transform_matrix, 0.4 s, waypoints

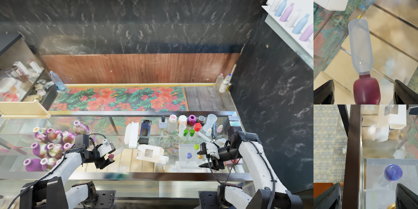R 144 -204 143, 1 76 -65, 100 -1 0, 56. L 204 260 22, 33 -48 -81, -84 -54 -2, 65. Camera -106 -11 859, 63 2 -78, 1 -100 -1
right matrix: 0.010 1.000 0.011 0.144 0.647 -0.015 0.762 -0.204 0.762 -0.001 -0.647 0.143; gripper: 0.056
left matrix: 0.431 -0.838 0.334 0.204 -0.685 -0.545 -0.484 0.260 0.587 -0.020 -0.809 0.022; gripper: 0.065

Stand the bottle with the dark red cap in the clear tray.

right matrix: 0.009 1.000 0.011 0.144 0.647 -0.015 0.762 -0.204 0.763 0.001 -0.647 0.143
left matrix: 0.431 -0.839 0.333 0.201 -0.685 -0.544 -0.484 0.259 0.588 -0.019 -0.809 0.021; gripper: 0.025
